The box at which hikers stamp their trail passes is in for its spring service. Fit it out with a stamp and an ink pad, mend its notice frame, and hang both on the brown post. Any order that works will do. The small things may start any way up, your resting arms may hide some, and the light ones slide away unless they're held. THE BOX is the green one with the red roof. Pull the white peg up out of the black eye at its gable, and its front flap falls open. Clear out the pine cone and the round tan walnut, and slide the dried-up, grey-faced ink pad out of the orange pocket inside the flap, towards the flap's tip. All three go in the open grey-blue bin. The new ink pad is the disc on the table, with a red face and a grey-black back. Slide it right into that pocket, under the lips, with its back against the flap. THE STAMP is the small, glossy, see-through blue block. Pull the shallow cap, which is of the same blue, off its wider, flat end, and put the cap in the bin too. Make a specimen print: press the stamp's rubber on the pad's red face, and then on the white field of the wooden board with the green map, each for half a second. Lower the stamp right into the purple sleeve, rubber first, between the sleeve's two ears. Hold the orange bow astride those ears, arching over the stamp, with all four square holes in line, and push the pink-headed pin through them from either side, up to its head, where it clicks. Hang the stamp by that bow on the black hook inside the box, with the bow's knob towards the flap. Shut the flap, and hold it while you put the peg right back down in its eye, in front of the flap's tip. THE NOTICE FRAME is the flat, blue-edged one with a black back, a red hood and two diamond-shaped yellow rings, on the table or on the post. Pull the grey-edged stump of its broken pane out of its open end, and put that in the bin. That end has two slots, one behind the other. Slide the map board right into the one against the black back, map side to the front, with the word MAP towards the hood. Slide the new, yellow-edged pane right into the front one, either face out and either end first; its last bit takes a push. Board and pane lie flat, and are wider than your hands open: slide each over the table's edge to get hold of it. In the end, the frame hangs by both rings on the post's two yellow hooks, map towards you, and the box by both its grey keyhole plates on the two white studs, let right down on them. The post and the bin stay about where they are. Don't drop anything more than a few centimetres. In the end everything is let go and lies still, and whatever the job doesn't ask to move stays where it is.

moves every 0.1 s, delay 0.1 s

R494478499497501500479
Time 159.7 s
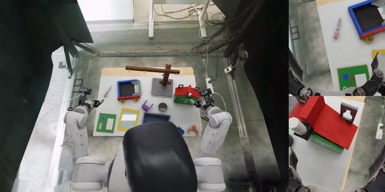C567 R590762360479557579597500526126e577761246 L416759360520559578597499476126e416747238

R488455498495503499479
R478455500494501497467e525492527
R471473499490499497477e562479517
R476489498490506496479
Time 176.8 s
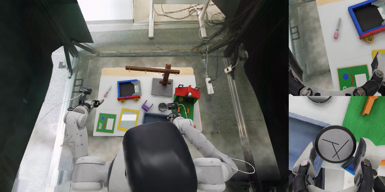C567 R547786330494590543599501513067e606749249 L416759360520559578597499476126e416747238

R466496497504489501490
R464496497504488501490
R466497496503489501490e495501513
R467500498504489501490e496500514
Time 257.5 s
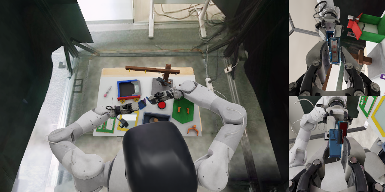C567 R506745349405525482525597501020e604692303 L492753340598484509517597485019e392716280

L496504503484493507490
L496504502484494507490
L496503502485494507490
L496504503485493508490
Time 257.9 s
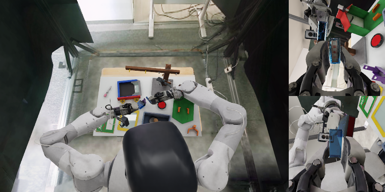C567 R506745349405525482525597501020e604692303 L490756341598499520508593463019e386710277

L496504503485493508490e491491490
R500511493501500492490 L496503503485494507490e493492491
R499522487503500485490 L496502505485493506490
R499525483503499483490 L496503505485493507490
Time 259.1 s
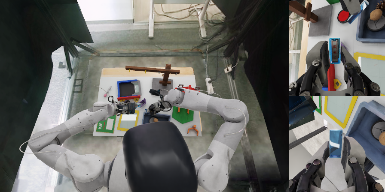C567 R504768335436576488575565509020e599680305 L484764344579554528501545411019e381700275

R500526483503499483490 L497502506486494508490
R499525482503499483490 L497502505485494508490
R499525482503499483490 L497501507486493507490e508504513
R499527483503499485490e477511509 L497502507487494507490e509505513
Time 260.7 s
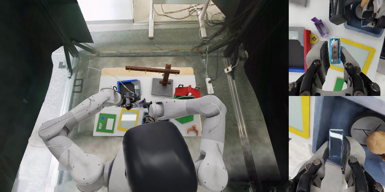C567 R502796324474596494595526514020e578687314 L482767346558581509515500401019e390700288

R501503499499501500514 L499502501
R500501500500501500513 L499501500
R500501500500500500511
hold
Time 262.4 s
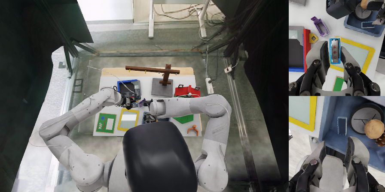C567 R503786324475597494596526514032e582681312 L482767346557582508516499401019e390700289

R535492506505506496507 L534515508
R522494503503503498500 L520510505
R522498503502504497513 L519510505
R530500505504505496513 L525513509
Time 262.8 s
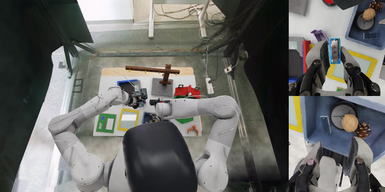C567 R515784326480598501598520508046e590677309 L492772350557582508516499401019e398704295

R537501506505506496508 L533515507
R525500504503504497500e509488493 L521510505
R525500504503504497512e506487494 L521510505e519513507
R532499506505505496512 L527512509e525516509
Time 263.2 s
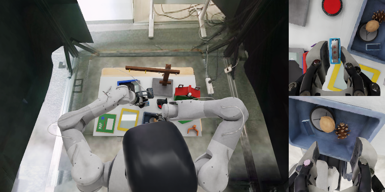C567 R526785327485599506599515502056e596675306 L501776352557582508516499401019e406707299

R537501505505506495507 L534513508
R524500503503504497500 L522508506
R524500503503504497513 L521509506
R532500506504505496513e508488491 L526513508
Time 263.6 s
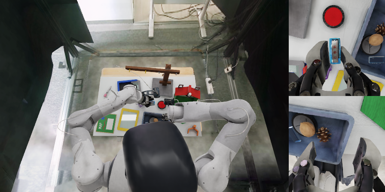C567 R539785329492599513600509496070e601672302 L512781355557582508516499401019e417712303

R535501505504506496508e507487491 L531513507
R526499505504504496500 L522510506
R520500503503503497512 L518508505
R519500503502503498512 L516508505
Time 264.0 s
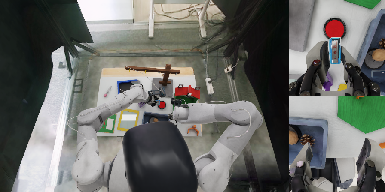C567 R550785330498598519599504490082e604669299 L522785358557582508516499401019e427715306

R519500502502503498508 L516506504
R515499502502503498500e498490497 L513505504
R512499502502502498500e494489499 L511504503
R510499503 L509504502
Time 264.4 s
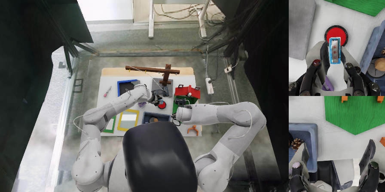C567 R556786331501598521599502486092e606667297 L527787359557582508516499401019e432715307

R508500501501502499500 L508503501
R507500501 L508502501
R507499501501501499500e496493499 L508502501
R507499501e495492500 L507502501
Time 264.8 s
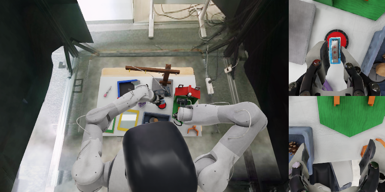C567 R560786332503597523599500484092e605666296 L530789360557582508516499401019e436716307

R506499501501501499500 L506502501
R503499500 L504501500e505505498
L502500500e502504498
L503499499
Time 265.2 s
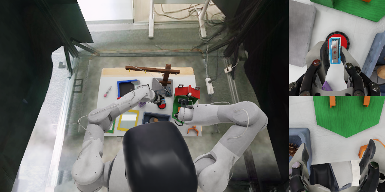C567 R561786332505597523599499483092e604664296 L531790361557582508516499401019e438716307

L503499499
L503499499
L502499499
L502499499
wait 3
L502508500
L502515500
L499517499
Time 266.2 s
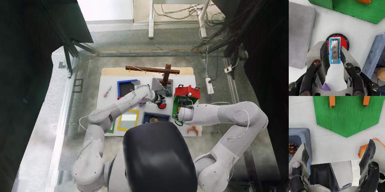C567 R562785332505597523599499483092e605664296 L532790361558581508516499401019e439717306

L499514499
L499511499
L499509498
L498509499
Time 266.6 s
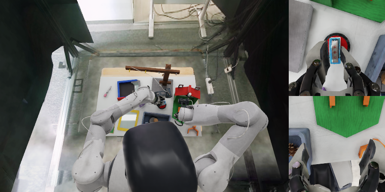C567 R562785332505597523599499483092e605664296 L532795360558581508516499401019e441719306

L499507499
L498507499500500502490
L498507499
L497509498
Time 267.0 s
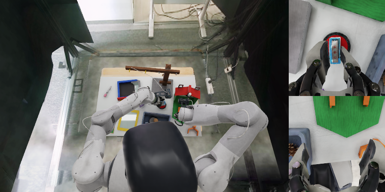C567 R562785332505597523599499483092e605664296 L532797360557581508516499401019e442719305

L496508498
L495508498
L495508498
L495508497
L495508497
L495508497
L495508497
L495508497
L495508497
L495508497
L495508497
L495508497
L495493497
L495478497
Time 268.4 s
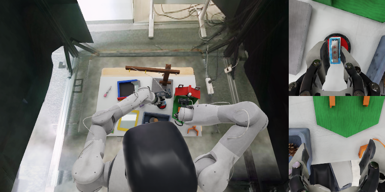C567 R562785332505597523599499483092e605664296 L532797360557582508516499401019e441719305

L497466501500500499490
L494463500
Re494495502 L487466497501499500490
Re493495502 L485467496
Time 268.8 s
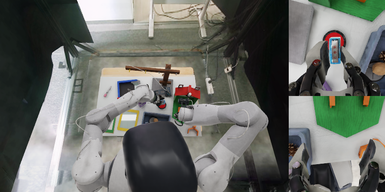C567 R561785332504597523598500483092e605664296 L530786358557582507516498401019e434716306

L479474492501496500490
L471481490501492500490e465505486
L470488488500491501490e467507484
L471495487500490500490
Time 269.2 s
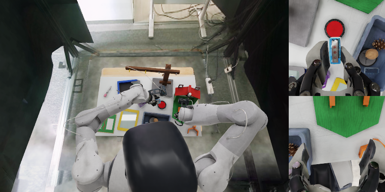C567 R562785332504597523598500483092e603663297 L520776355555583513524499403019e422715303

L469502487500488499490
L469507487500489500490
L470506487500489500490
L468505487500488500490
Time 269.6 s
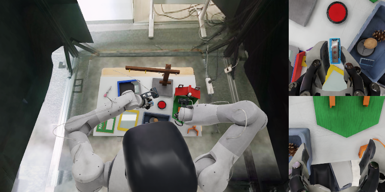C567 R562785332505597523599500483092e603663297 L508777351553582522540499408019e409717296

Re495497501 L470506488500489500490
Re495496501 L471506488500489500490e479506475
L468506487500488500490e478505472
L469507487500488500490
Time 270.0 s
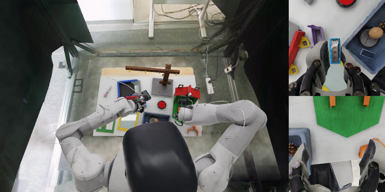C567 R561785332505597523599500483092e602662297 L495779347548582531555499417019e399718287

L470506488500488500490
L468506487500488500490
L470506488500489500490
R491494509 L470506488500489500490
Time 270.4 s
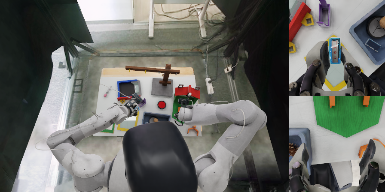C567 R562785332505597523599500483092e601662297 L483781342542582539569499428019e391717277

R481488518 L468506487500487500490
R478486522 L469507487500488500490
R476493522 L470507487500489500490
R474500523 L467506487500488500490
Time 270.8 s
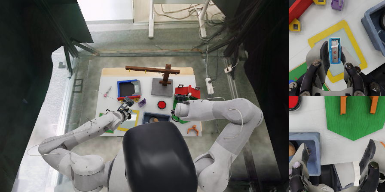C567 R556782337505597523599499483092e598660299 L472783339536582545580499440019e385715269

R475502522 L469506487499489501490
R475504522 L469506487499488501490e491493478
R473506523 L468506487500487500490e491491476
R475507522 L469507487500489500490
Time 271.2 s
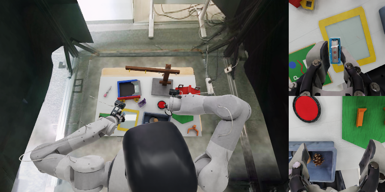C567 R547782346505597523599499483092e589663305 L460785334527582551589499454019e380711261

R476511521e472511512 L469507487500489500490
R477514520e472513511 L468506488500488501490
R480514518 L470506488499489501490
R488509511 L483503492500494500490
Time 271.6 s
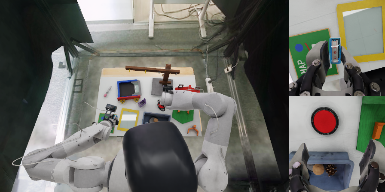C567 R537786356505597524599499483092e579668310 L447788330518582555596498471019e376705254

R492511506 L485503494500495501490
R494514505 L484503494500494500490
R494514503 L484503495500494500490
R495512503 L487502495500496501490
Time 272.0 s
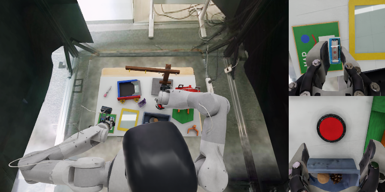C567 R533791360505597524599499483092e574673312 L439789327513582556598498481019e375701251

R496510502 L490501496500497501490
R497508501 L492501497500497501490
R498507501 L492501498500497500490
R498507502 L493501498
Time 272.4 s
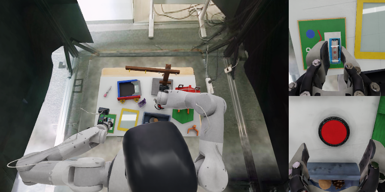C567 R532795361505597524599500483092e572676313 L436790326510582557599498486019e374700250

R498507502 L492501498500498501490
R498507501 L492502498500497501490e500501494
R499505500 L495501499e500501495
R500502500e495499500 L498501499
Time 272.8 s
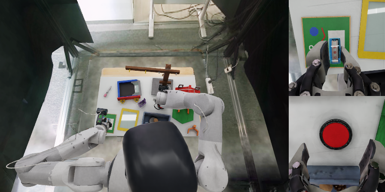C567 R531797361505597524599500483092e571678314 L433790325508582557599499489019e374699248

Re496498500
hold
hold
hold
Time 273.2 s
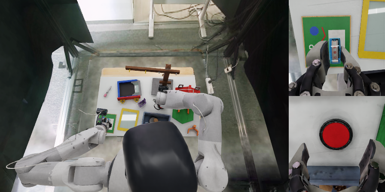C567 R531797361504597523599500483092e569678314 L433791325507582557599499489019e374699248

R500509501500500500492 L500509501
R499516501500500500492 L501517502
R499519499500500500495 L502519500
R499512500 L501512500
R500510500 L501508499
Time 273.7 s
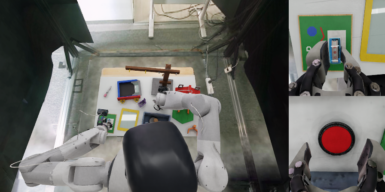C567 R530802362504597524599500483085e568682315 L433796326507582557599499490019e375703248

R499509500 L501506499
R500510499 L501507498
R500508499 L501506498
R500506500 L501505498
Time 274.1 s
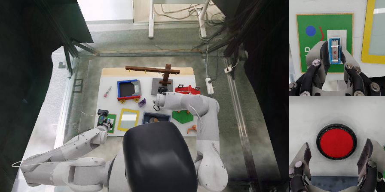C567 R530805362504597524599500483085e568685315 L433798326507582557599499490019e376705248

R500503500500500500460 L501505497499501500490
R500502500500500500460 L501506497
R500501499500500500460 L501507496
R500501499500500500460 L500506496
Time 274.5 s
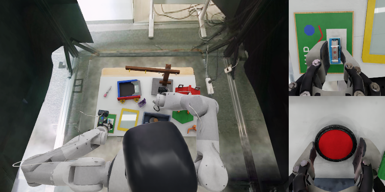C567 R530806362504597524598500483067e567686315 L433800325507582557599499489019e376706248

R500501499500500500460 L500505495
R500501499500500500460 L500505495
L500505495
L500505495
L500505495
L500505495
L500505495
L500505495
L500505495
L500505495
L500505495
R501481495 L506488502498502500490
R502460492 L512470508499505500490
